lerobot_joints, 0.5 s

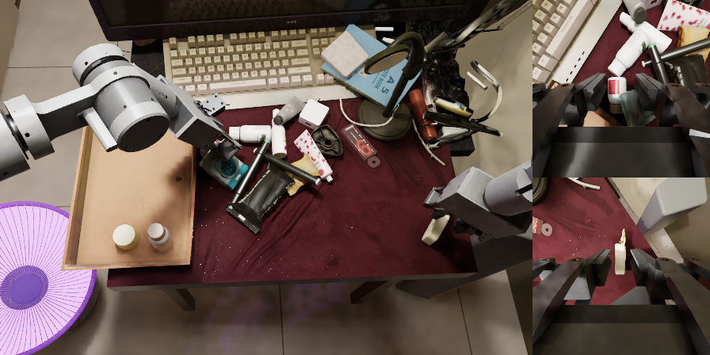R joints 118 -94 -94 -90 -6 108 59, 406 -276 68, 19 -15 -97, -60 -80 0, 28. L joints 38 86 -33 -53 -46 55 -4, 581 93 45, 25 -34 -91, -80 -59 0, 42. Camera 193 61 756, 40 -5 -92, -5 -100 4
{"right_j1.pos": 118.3, "right_j2.pos": -93.6, "right_j3.pos": -93.9, "right_j4.pos": -89.6, "right_j5.pos": -5.9, "right_j6.pos": 108.0, "right_j7.pos": 58.7, "right_grip.pos": 38, "left_j1.pos": 38.4, "left_j2.pos": 86.3, "left_j3.pos": -32.5, "left_j4.pos": -53.4, "left_j5.pos": -45.8, "left_j6.pos": 54.8, "left_j7.pos": -4.4, "left_grip.pos": 56}

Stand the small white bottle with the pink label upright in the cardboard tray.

{"right_j1.pos": 119.0, "right_j2.pos": -93.6, "right_j3.pos": -93.9, "right_j4.pos": -91.0, "right_j5.pos": -6.0, "right_j6.pos": 110.1, "right_j7.pos": 58.4, "right_grip.pos": 57, "left_j1.pos": 38.5, "left_j2.pos": 86.1, "left_j3.pos": -32.7, "left_j4.pos": -53.9, "left_j5.pos": -45.8, "left_j6.pos": 55.2, "left_j7.pos": -4.7, "left_grip.pos": 58}
